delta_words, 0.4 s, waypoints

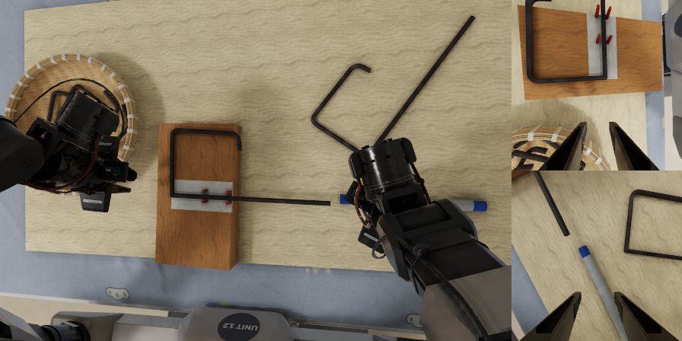R 66 641 -61, -1 100 0, 47 0 88, 38. L -371 603 -23, -2 98 -18, -6 -18 -98, 25. Camera 736, -22 98 -1, 98 22 0

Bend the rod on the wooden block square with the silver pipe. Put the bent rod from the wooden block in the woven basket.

R right 54 down 13 near 5 ccw 26 open 1 L right 109 down 10 near 29 tipnear 1 ccw 2 tipright 1 open 1
